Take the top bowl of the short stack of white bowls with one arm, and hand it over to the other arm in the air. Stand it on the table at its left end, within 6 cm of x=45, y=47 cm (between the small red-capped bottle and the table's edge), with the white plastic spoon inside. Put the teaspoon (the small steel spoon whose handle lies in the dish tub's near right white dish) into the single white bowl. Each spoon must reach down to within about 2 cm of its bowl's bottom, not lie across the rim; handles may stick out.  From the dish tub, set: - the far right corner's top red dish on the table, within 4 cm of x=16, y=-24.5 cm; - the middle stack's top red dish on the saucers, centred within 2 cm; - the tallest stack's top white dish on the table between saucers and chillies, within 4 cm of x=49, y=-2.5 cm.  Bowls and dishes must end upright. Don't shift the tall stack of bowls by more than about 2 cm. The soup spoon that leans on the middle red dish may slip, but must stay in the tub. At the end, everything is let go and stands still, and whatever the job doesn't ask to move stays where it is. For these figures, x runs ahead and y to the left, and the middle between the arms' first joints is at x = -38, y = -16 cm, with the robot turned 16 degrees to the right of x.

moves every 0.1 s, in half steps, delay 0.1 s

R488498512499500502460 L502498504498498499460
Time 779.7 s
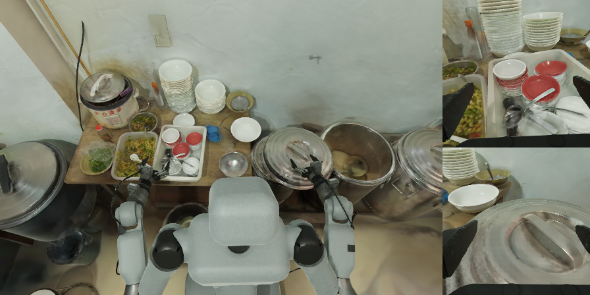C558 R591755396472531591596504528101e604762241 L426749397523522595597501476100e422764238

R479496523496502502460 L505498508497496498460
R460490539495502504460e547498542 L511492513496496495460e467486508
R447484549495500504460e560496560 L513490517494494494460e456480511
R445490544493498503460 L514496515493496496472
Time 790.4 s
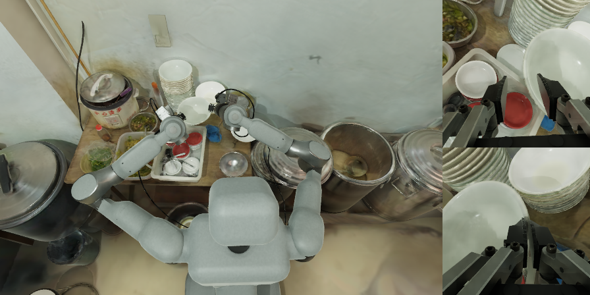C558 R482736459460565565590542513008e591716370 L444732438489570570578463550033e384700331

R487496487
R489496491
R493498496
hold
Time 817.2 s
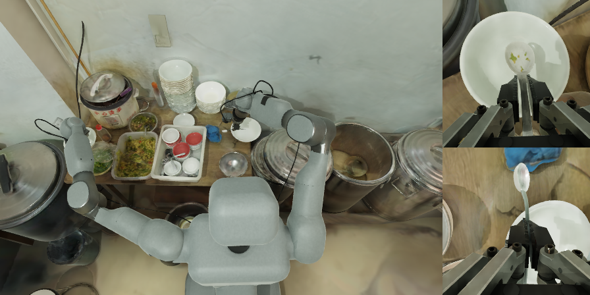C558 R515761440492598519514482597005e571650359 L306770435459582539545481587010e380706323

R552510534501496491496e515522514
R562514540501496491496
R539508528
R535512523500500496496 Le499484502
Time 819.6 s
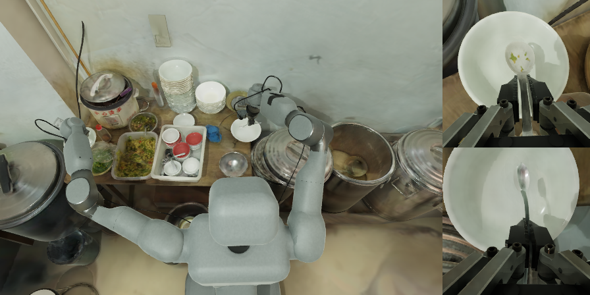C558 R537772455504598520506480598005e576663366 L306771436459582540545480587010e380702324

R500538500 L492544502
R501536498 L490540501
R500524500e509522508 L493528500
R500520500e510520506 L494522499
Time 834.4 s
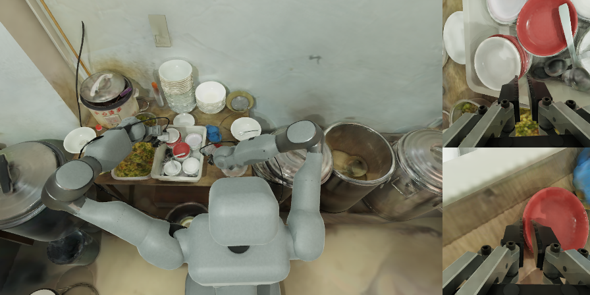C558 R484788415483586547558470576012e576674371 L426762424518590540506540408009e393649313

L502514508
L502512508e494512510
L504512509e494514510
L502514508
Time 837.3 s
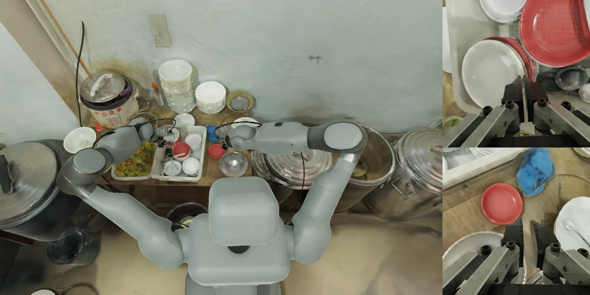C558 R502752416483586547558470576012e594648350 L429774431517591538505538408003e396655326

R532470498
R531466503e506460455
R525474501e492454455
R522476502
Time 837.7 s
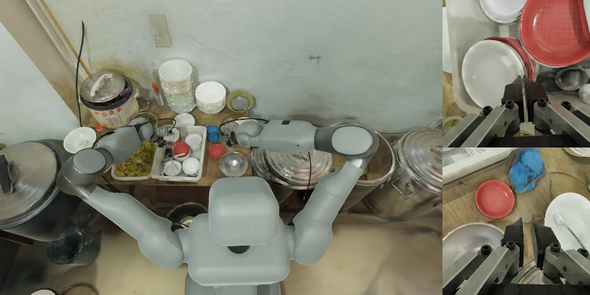C558 R507746416483587547558471576012e596641343 L429774431517591538505538408003e396655326

R518484501
R512488500e481468470
R512490500e470460465
R514486504
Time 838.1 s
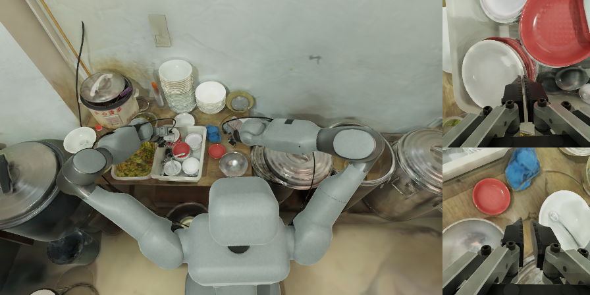C558 R510743416483587547558471576012e595636338 L429774431517591538505538408003e396655326

R515486502
R512488500e480472471
R509492501e469468470
R508494502
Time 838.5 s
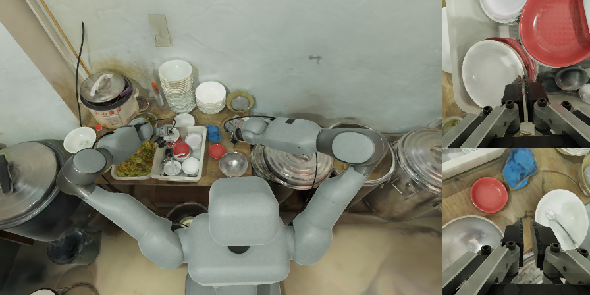C558 R512741416483586547558470576012e592631333 L429774431517591538505538408003e396655326

hold
hold
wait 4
L500494500
L500488500
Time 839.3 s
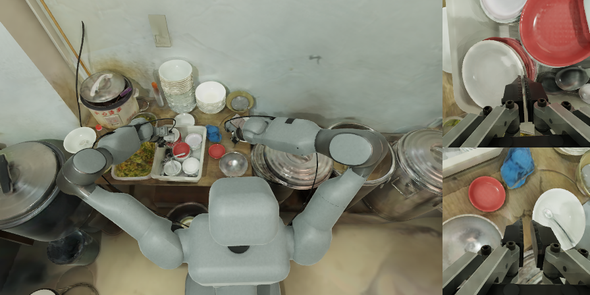C558 R513740416483586547558470575012e590629331 L429774431517591538505538408002e396655326

L498472503
L499460506
L497458510
L497464510
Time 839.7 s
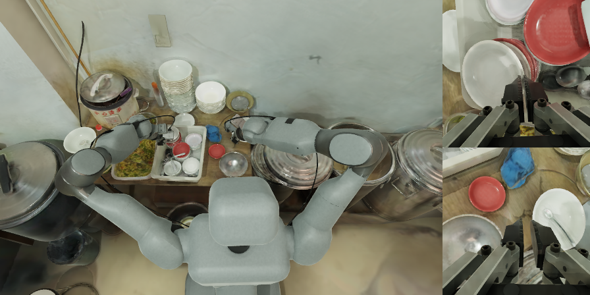C558 R512740416483586547558470575012e589629331 L429769431518591538505538407002e396653324

L499480506
L500492504
hold
hold
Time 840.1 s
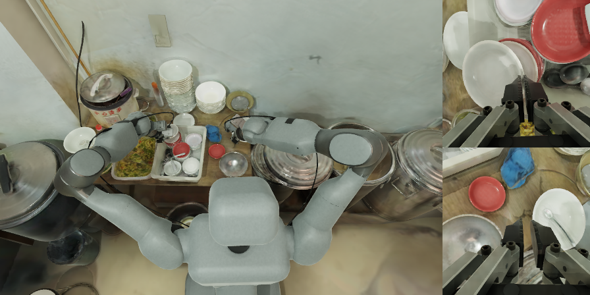C558 R512740416483586547558470575012e589629331 L429766432517591538505538408002e397652324

L497500517498494499499
L493500535496490500499
L486500557496486500499
L481500570496482500499
L479500569493482500499
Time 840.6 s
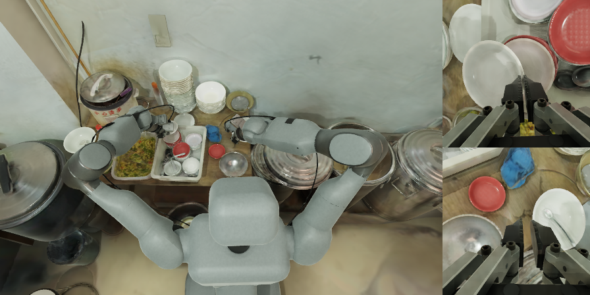C558 R512740416483586547558470575012e589629331 L428766440516592537512535407002e400653331

L481500570493482500499
L479500576496480500499e526540560
L479502576496480500499e526546560
L480510575494480499499
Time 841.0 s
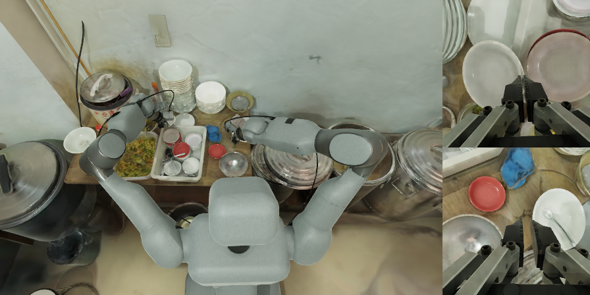C558 R512740416483586547558470575012e589629331 L424766454512593533525530408002e407658343

L479518574492478498499
L477520561493480500499
L476532551495482501499
L479544546496484500499
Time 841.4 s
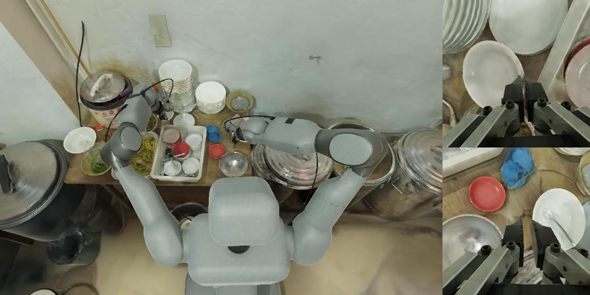C558 R512740416483586547558470575012e589629331 L421769466509595530537524410002e415668355

L484556530497490501499
L487556518
L492548514e501546514
L493540512e502546513
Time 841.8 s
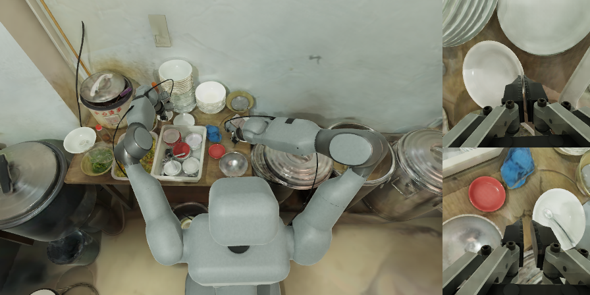C558 R512740416483586547558470575012e589629331 L419779472507596528542523412002e420678361

L498524508
L493518508
L493518512
L492520509
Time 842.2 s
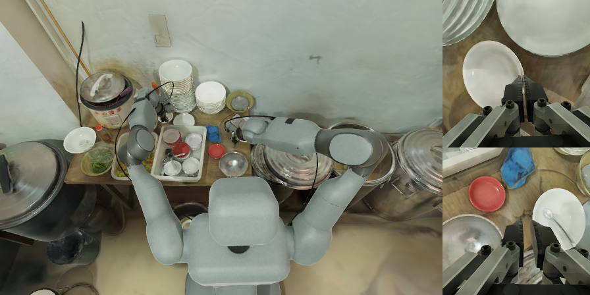C558 R512740416483586547558470575012e589629331 L418784474507596529542523412002e421685363

L493518508
L495514509
L495512509
L494510506
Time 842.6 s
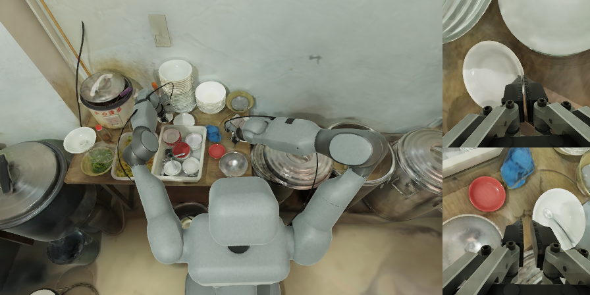C558 R512740416483586547558470575012e589629331 L417787475507596528542523412002e423689365

L494510506
L496510507
L498506503
hold
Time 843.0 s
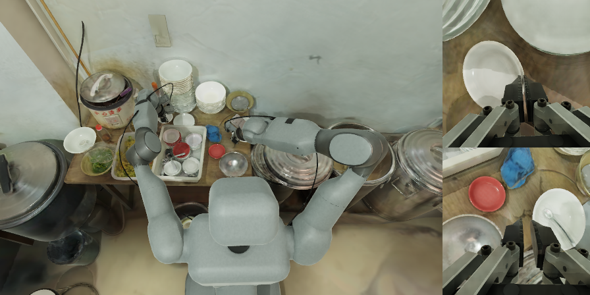C558 R512740416483586547558470575012e589629331 L416789476507596528542523412002e424692366

L498500499500498500514
L498500499500498500508
L498500499498500499505
hold
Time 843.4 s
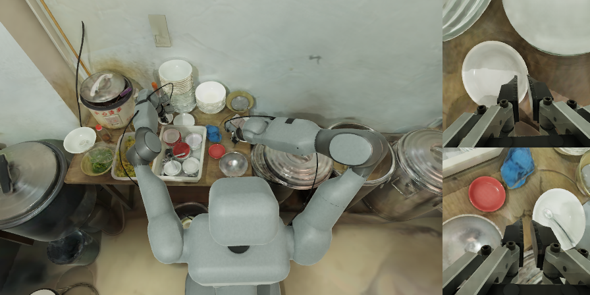C558 R512740416483586547558470575012e589629331 L416789476507596528542523412010e425693366

hold
hold
hold
hold
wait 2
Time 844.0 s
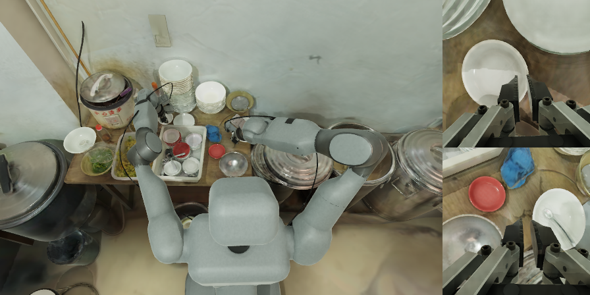C558 R512740416483586547558470575012e589629331 L416789476507596528543522412009e425693366

hold
L500492500
L499482502
L501456498503496499500
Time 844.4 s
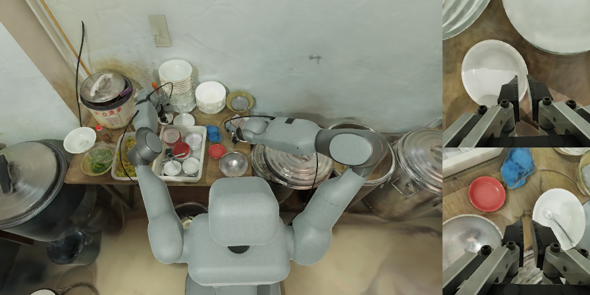C558 R512740416483586547558470575012e589629331 L416789476507596528543522412009e424692366

L501436494504490500500
L509420477508482498500
L520416463510476495500
L540426438511472493500
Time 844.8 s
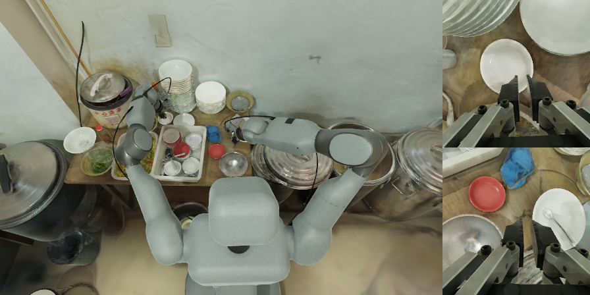C558 R512740416483586547558470575012e589629331 L416776475504594533552526419009e418679360

L555438428514470492500
L566464423510476492500e433454422
L563480426507482492500
L558488432508482495500
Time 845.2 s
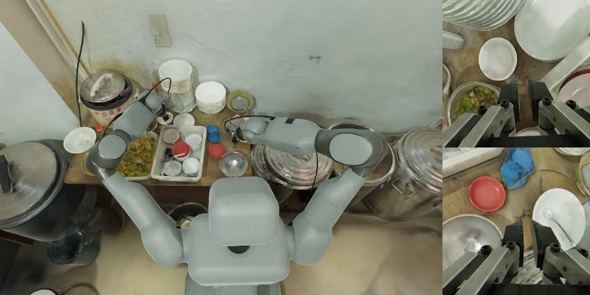C558 R512740416483586547558470575012e589629331 L423764463500590543570530436009e404665345

L537492455504490498500e508450472
L529494452504490500500
L526492446508480498500
L545494429507480497500e494466464
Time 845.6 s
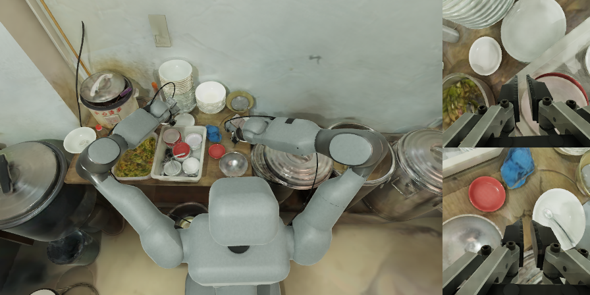C558 R512740416483586547558470575012e589629331 L430762454497588548579531447009e402658338

L533494452503490499500e510464480
L531500453505490499500
L528502447508482498500
L545508429507482497500e511470481
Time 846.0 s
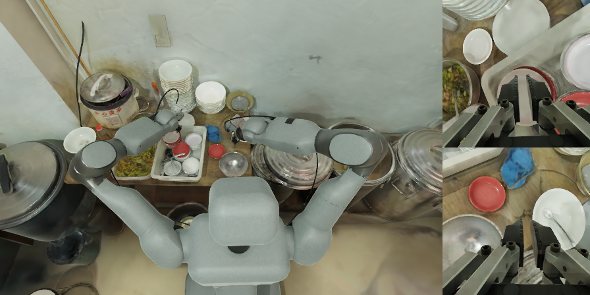C558 R512740416483586547558470575012e589629331 L436761444493585551585532459009e402653333

L536504452504490498500e527460491
L529506452504488500500
L526508446508480498500
L544514431507482497500
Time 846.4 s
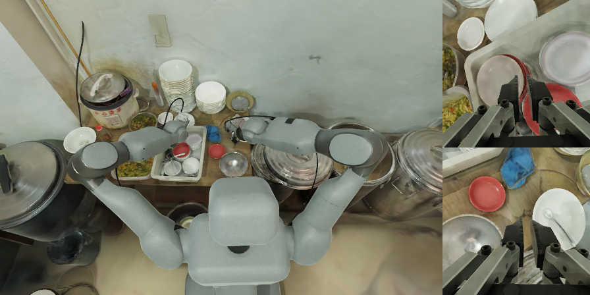C558 R512740416483586547558470575012e589629331 L443761435488583555591532472009e405648331

L536510449504490498500
L535510451504490498500
L533510445508482498500
L542512439507484497500
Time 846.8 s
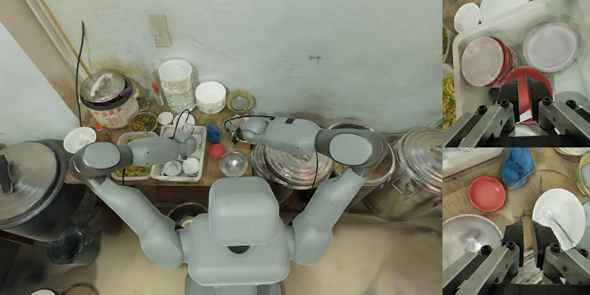C558 R512740416483586547558470575012e589629331 L449763424483580557594531485009e407647332

L533512452504490498500
L524516468504490498500
L519520472503490499500e501526529
L517522475503492499500e493532526
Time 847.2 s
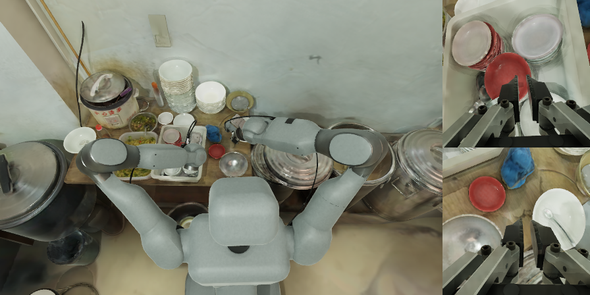C558 R512740416483586547558470575012e589629331 L454765417478578559595529496009e411647335

L511522490
L502520501
L496516507
L495514509e488524509
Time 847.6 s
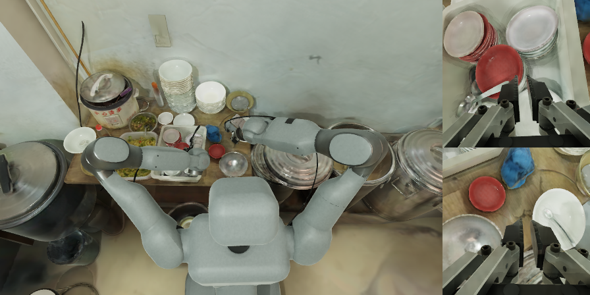C558 R512740416483586547558470575012e589629331 L456769415478578559596529499009e410651339

L496512507e483526508
L496512507
L497510510
L496508507
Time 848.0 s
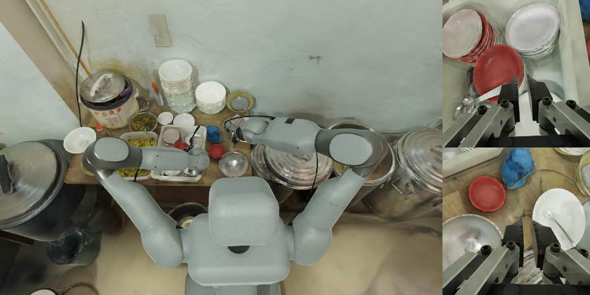C558 R512740416483586547558470575012e589629331 L455771417478578559596529499009e409655341

L496504502
Le493508500
Le493508500
hold
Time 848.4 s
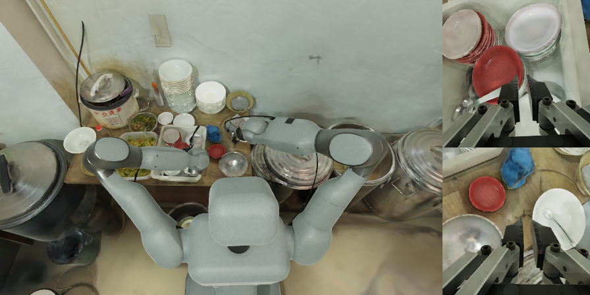C558 R512740416483586547558470575012e589629331 L455772417478578559596529499009e408656342

hold
hold
L496508507
L494518513
L492526516
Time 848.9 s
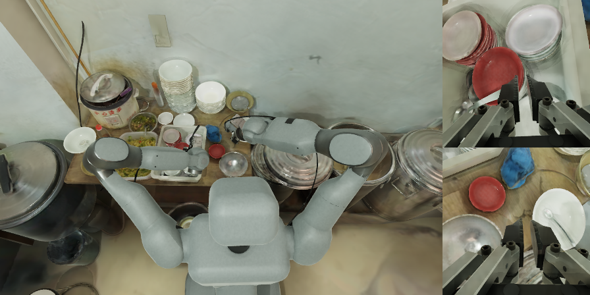C558 R512740416483586547558470575012e589629331 L455772418478578559596529499009e408657342

L493524515
L493520512
L495516509
L495514509e495518509
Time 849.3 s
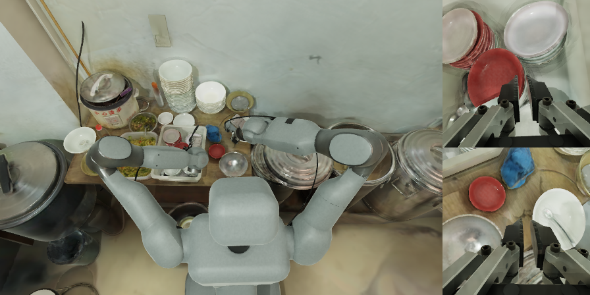C558 R512740416483586547558470575012e589629331 L454776421478578559596529499009e408659344

L496512507e495518509
L496514507
L498512508
L500508504499500502491
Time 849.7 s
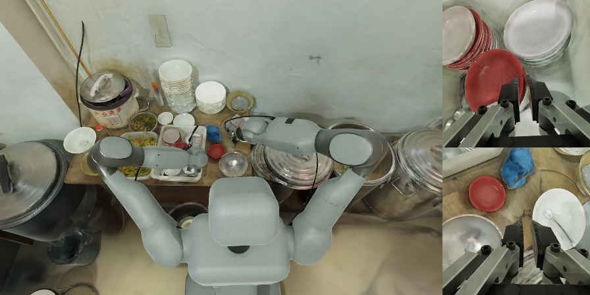C558 R512740416483586547558470575012e589629331 L453779423477578559596529499009e408661345

L499504502499500502491
hold
hold
hold
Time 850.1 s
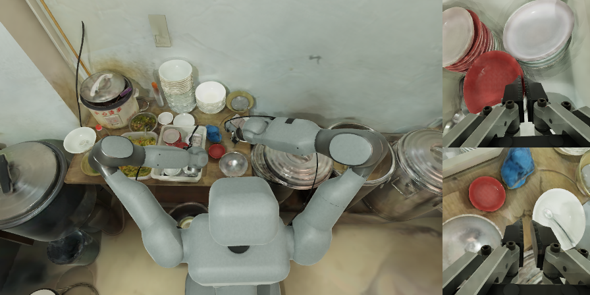C558 R512740416483586547558470575012e589629331 L453779423477578559596529498002e408661346

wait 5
L501492498
L503484499
L508468502
L515456507
L527460521
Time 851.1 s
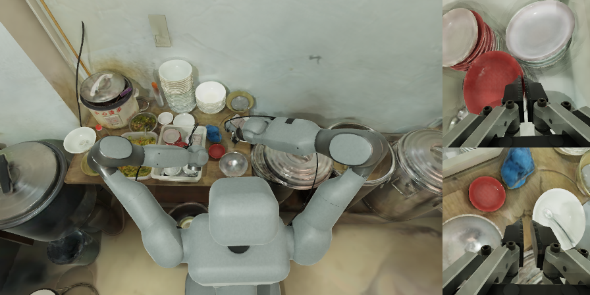C558 R512740416483586547558470575012e589629331 L453776423476578558595530499002e409660345

L534470532e512504514
L540474543e519514523
L540480543
L528486531
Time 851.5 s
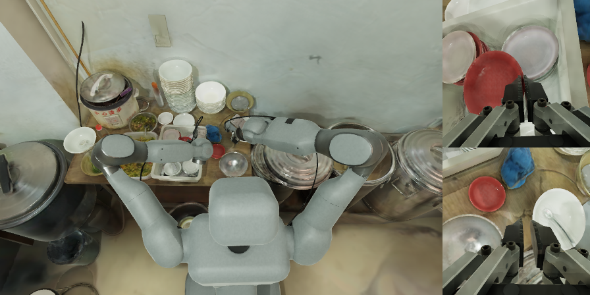C558 R512740416483586547558470575012e589629331 L459771428477578558595530499002e411660347

L519476535
L516468543
L517460545e500512507
L509464536e491518504
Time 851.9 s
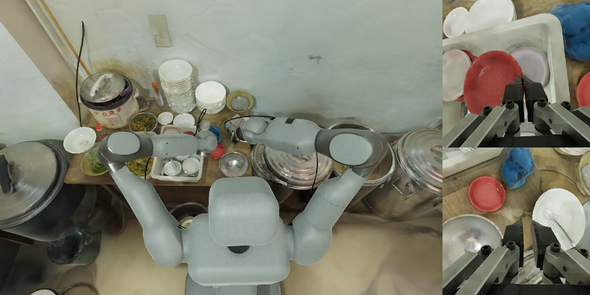C558 R512740416483586547558470575012e589629331 L463767435476578558595530498002e415660350

L505482519
L504492509
L502496504
L502496504
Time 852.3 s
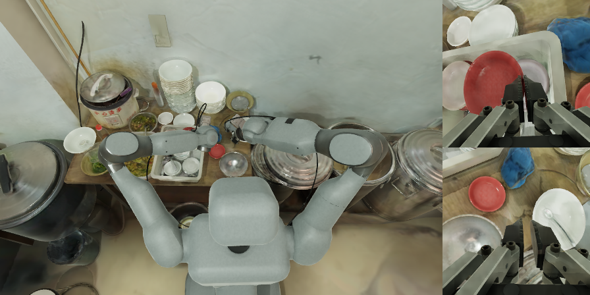C558 R512740416483586547558470575012e589629331 L463764438477578558596529499002e414662350

L502496504
L502496504
L502496501
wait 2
L493500519500498500499
L487500537499496502499
L480502556496494502499
L478504566496494502499e511534525
L474502573496492502499e511540528
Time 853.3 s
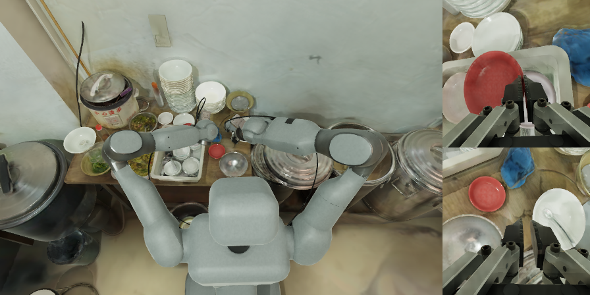C558 R512740416483586547558470575012e589629331 L461764446475578557595531500002e416663353

L483504543498494499499
L485502545498494499499
L482506557496494502499
L474504573496490502499
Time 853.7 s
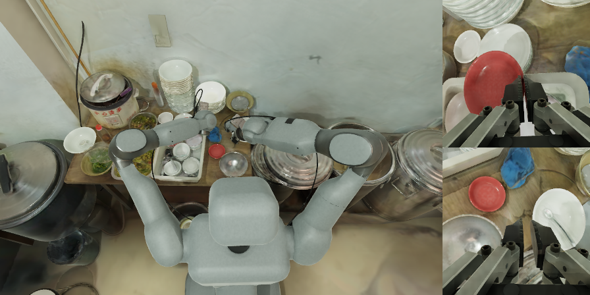C558 R512740416483586547558470575012e589629331 L457764457472579554595532503002e418669357

L482504545497494501499
L480514544497494501499e521528520
L481526554496492502499
L481530554497492501499
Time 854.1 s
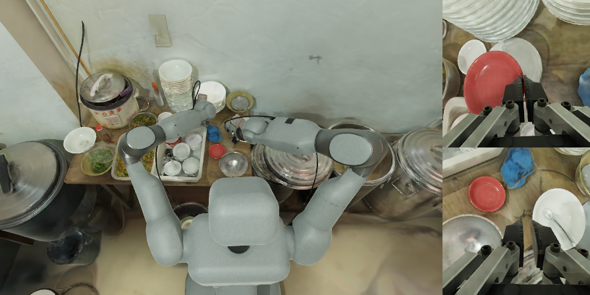C558 R512740416483586547558470575012e589629331 L454766468468580551594533506002e424673361

L486536538497494501499
L484542526
L491544518
L491528511
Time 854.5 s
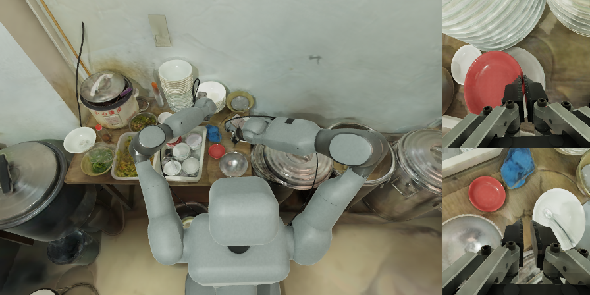C558 R512740416483586547558470575012e589629331 L452773475467580549594534509002e430679366

L495524504
L497524501
L498526499
L497522501
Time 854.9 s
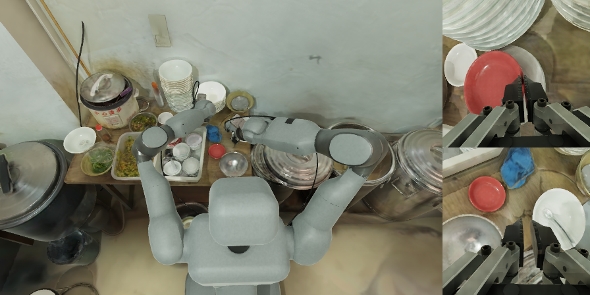C558 R512740416483586547558470575012e589629331 L451778476466581549594534509002e431682367

L499518502
L500516500
L498516499
L497516501
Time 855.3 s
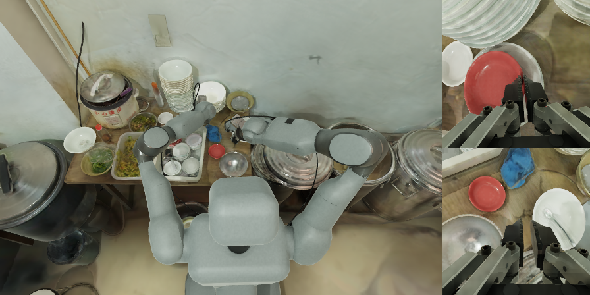C558 R512740416483586547558470575012e589629331 L451781476466581549594534509002e432684367

L498514499
L498506499
hold
L500502500500498500514
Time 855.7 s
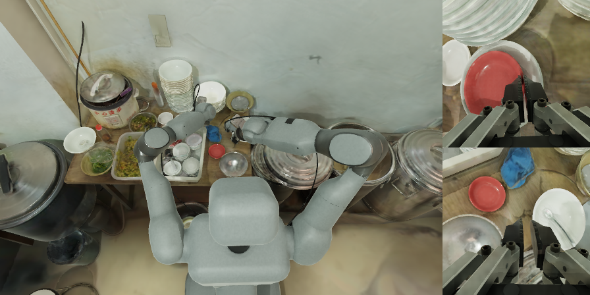C558 R512740416483586547558470575012e589629331 L451782476466581549594534509002e432685368

L500502500500498500510
L500502500500500500507
hold
hold
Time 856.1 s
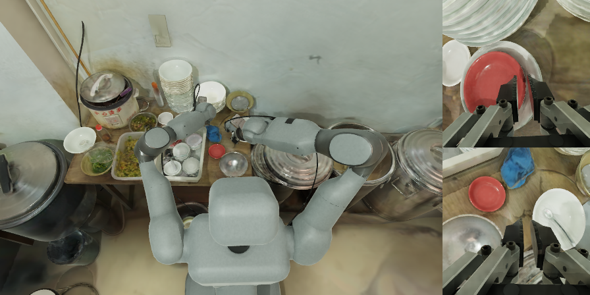C558 R512740416483586547558470575012e589629331 L451782476466581549594534509011e432684368

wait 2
L501492498
L502484497
L504464493
L506448490
L508426479
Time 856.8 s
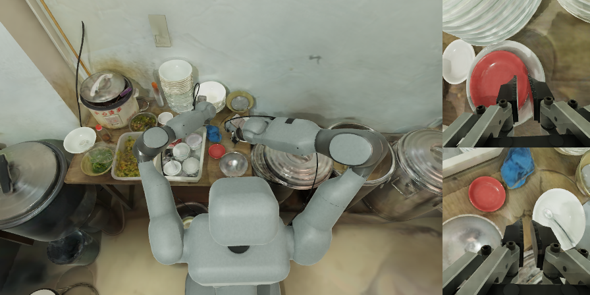C558 R512740416483586547558470575012e589629331 L451778475465581548593534509011e431682367

L506416466
L493412458500508500500
L480412453500514500500
L456416450501522498500
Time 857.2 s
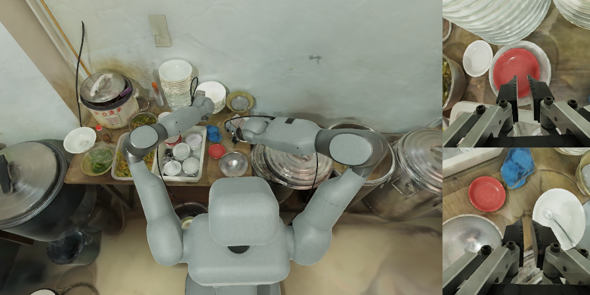C558 R512740416483586547558470575012e589629331 L449763468467581549594534507011e423672360

L444422450501528498500
L432428447500528500500
L433432448500530500500
L423426449501530503500e486380384
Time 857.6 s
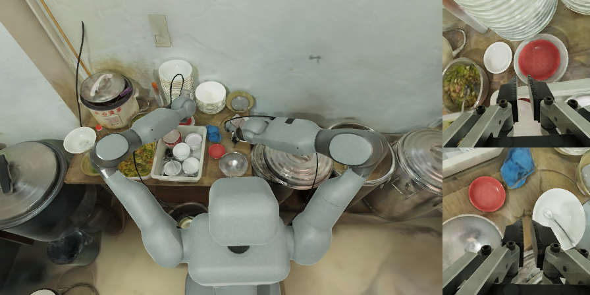C558 R512740416483586547558470575012e589629331 L439748459479581555594533488011e407660343

L413426447501526503500e489402383
L411424446501526503500
L414428448501526503500
L422434451500524500500e469478404
